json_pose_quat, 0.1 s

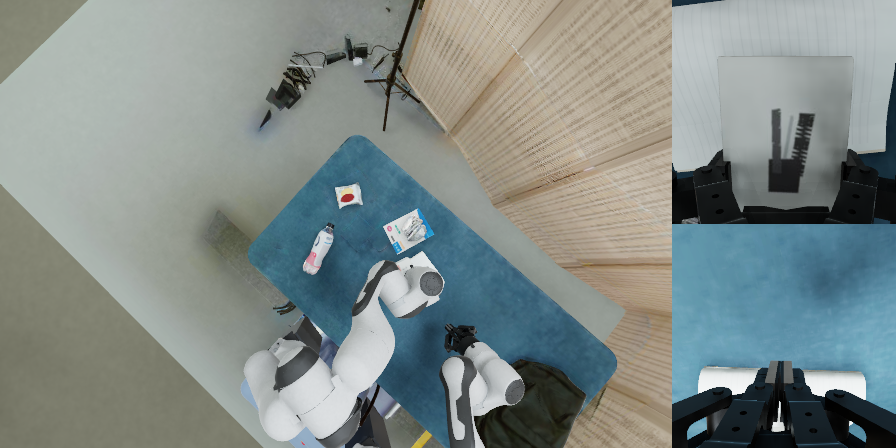R 547 8 139, 2 38 -93, -100 6 1, 2. L 550 235 97, 0 0 -100, -98 20 0, 53. Camera 394 453 1385, 5 8 -100, 79 -61 -1
{"right": {"position": [0.547, 0.008, 0.139], "rotation": [0.137, -0.673, 0.715, 0.134], "gripper": 0.002}, "left": {"position": [0.550, 0.235, 0.097], "rotation": [0.000, -0.634, 0.773, -0.002], "gripper": 0.053}}

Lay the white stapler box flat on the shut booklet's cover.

{"right": {"rotation": [0.137, -0.672, 0.715, 0.133], "gripper": 0.000}, "left": {"position": [0.556, 0.214, 0.093], "rotation": [0.000, -0.658, 0.753, -0.002], "gripper": 0.034}}
